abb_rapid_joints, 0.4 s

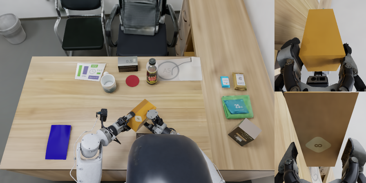R joints -77 -63 55 -101 -137 -2 -14, 445 13 206, 63 77 5, 23 -25 94, 94. L joints 90 -90 -91 -120 15 32 -56, 430 86 229, 64 -69 -33, 22 -25 94, 73. Camera 67 32 1214, 46 2 -89, 1 -100 -2
T_ROB_R: MoveAbsJ [-77.4,-63.3,55.1,-101.0,-136.9,-1.9,-13.9], vmax, fine, tool0;
T_ROB_R: g_MoveTo 93.9;
T_ROB_L: MoveAbsJ [89.6,-89.6,-90.9,-120.0,14.9,32.2,-55.9], vmax, fine, tool0;
T_ROB_L: g_MoveTo 73.2;

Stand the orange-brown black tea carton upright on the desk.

T_ROB_R: MoveAbsJ [-75.9,-65.0,54.4,-99.4,-137.5,-2.1,-13.3], vmax, fine, tool0;
T_ROB_R: g_MoveTo 50.7;
T_ROB_L: MoveAbsJ [89.6,-89.5,-91.0,-120.0,14.9,32.2,-55.8], vmax, fine, tool0;
T_ROB_L: g_MoveTo 32.4;
